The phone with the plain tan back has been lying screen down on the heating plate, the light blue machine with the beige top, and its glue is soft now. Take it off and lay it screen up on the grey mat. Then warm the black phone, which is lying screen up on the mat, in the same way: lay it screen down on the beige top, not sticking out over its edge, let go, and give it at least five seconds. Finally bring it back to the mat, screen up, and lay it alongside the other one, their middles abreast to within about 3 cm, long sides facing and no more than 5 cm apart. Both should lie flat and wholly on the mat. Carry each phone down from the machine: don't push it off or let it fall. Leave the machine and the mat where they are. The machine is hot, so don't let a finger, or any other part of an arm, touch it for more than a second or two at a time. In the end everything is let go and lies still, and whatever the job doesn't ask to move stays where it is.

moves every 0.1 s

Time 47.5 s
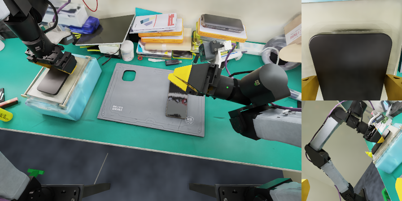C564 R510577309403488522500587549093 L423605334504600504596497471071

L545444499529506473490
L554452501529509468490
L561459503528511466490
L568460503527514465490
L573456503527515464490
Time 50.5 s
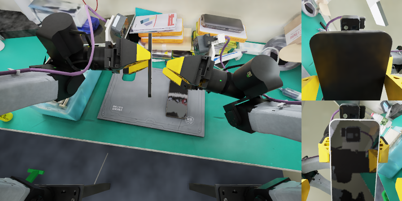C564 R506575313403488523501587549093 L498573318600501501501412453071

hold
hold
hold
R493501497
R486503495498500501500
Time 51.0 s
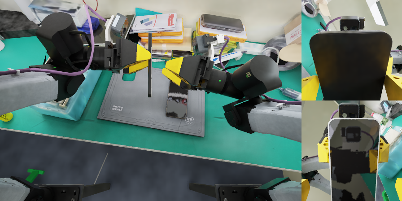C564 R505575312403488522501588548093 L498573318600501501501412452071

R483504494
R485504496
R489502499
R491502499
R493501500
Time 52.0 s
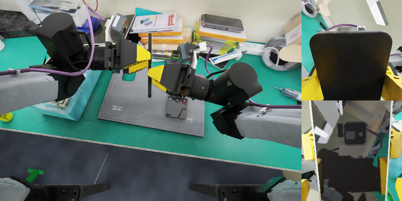C564 R497578309403489523500589546093 L498573318600501501501412452071

hold
hold
hold
hold
R500499500500500500464
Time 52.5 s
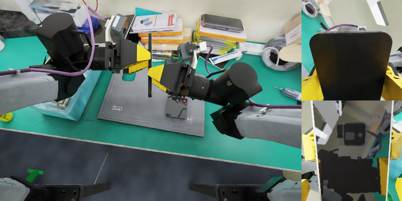C564 R497578309403488523501589547084 L498573318600501501501412453071

R500499500500500500464
R500499500500500500482
R500498499501500500486
R500498499501500500486
R500498499501500500486
L500499500500500500523
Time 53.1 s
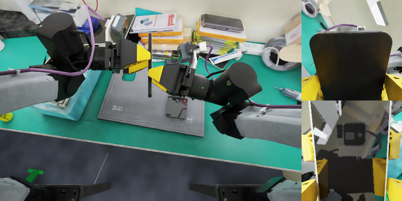C564 R497578310403489523501589546071 L498573318600501501501412453074

L500499500500500500523
R500497499 L500499500500500500516
R501495499
R501494499
R501493499
R501499501502501499490 L498499500
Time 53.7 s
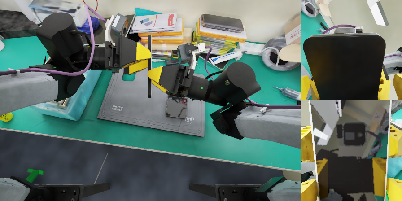C564 R496579310403491523502589545071 L498573318600501501501412453092

R500504503502502497490 L495499500
R500520509501506490490 L486499500
R499533514499510483490 L477499499
R499546518497514476490 L462498496500495503500
R501560522493518470490 L449495492501491505500
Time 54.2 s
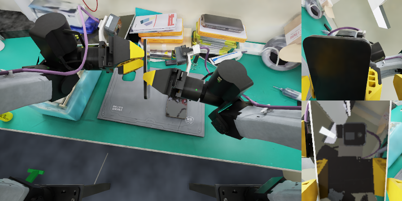C564 R495587313405504531518586547071 L492573319600502506505412453092

R504565523490520467490 L443493487501488508500
R504558520490519466490 L445500485498488510500
R505549517490518466490 L453512486493489510500
R507545515489518466490 L460520487490490510500
R509544512487517466490 L471524489489494508500
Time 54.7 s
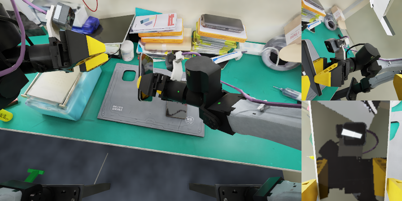C564 R493604319423542547559575529071 L472566315597510524521416450092

R511545509485517466490 L479522492491495506500
R513549507482516465490 L487518495492498503500
R515551504480516464490 L492513496494499502500
R517549501479516463490 L495510497496499501500
R518546498479516463490 L496508497497500500500
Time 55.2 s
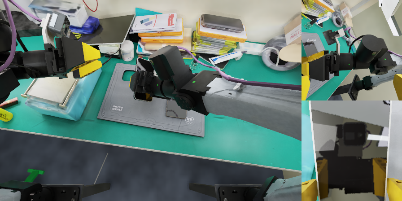C564 R492614324453574548587549508071 L469569314595516526526414455092

R521544494478516464490 L496506498
R524544492477516463490 L496506498
R527546489477515464490 L496506497
R528548487478513465490 L498504497
R530546484481510472490 L499502497
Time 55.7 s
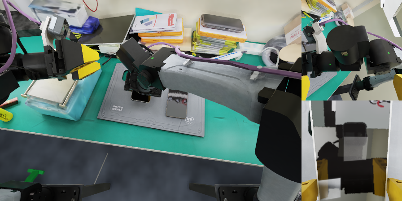C564 R491625327487592536598517490071 L468571314595517527527414457092

R530542483484508478490 L500500497
R528532483488507484490 L501499497
R523524487491506488490 L501499498
R518517490494505490490
R517514492495505492490
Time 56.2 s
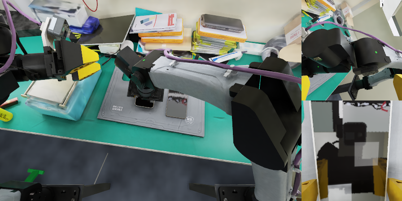C564 R494632325498596529599506487071 L468571314595516526526413457092

R516513492495505492490
R516513491495505492490
R516513492495505492490
R516513492495505492490
R515512492495504493490
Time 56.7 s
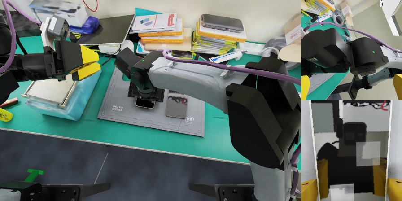C564 R495634324501596527599503485071 L468571314595516526526413457092

R512508493496503494490
R508503495497502497490
R504500498
hold
hold
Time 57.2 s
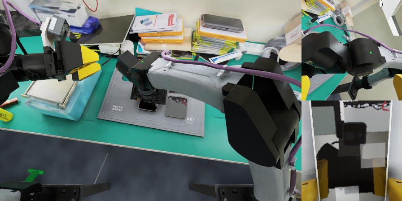C564 R498636323506597524598499483071 L468571314595516526526413457092

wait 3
R500502500
R500505500
R500505500500499500523
R500504500500499500523
R499504500500499500516
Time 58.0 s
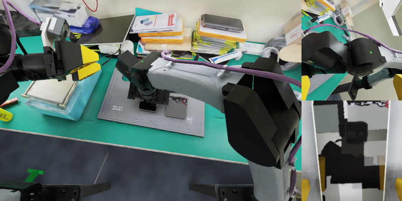C564 R498636323506597524598499483092 L468571314595516526526413457092

R499504500
R499504500
R500504500
R497490502503499503500
R495476504505500505500
R495466505506500507500
R494456505508500509500
R496436503511500513500
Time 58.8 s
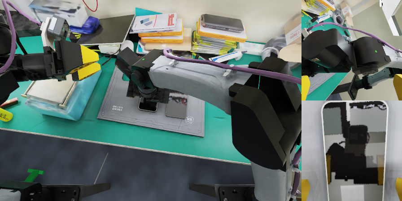C564 R497631324502596528598503483093 L468571314595516526526413457092

R499423499514499515500
R503432496512499514500
R504447494510500511500
R503472496506500506500
R502489496503500503500
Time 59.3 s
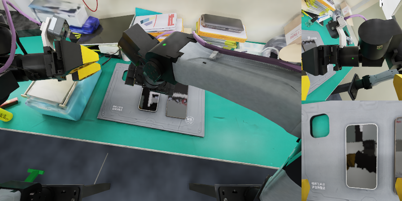C564 R497611323490591539597517484093 L468571314595516526526413457092

R501495498
R500494498502499503500
R500493499502499503500
R500492498502500503500
R499491499502500503500
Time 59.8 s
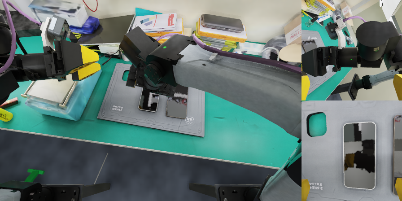C564 R498611323490592539597517484093 L468571314595516526526413457092

R498490500502500503500
R498493500
hold
R500502499
R500502499
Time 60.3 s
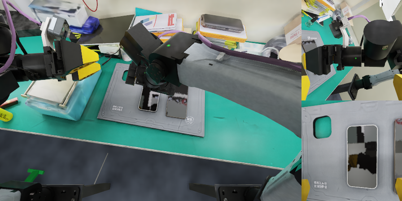C564 R497609323488590541597520484093 L468571314595516526526413457092

R500502499
hold
hold
hold
hold
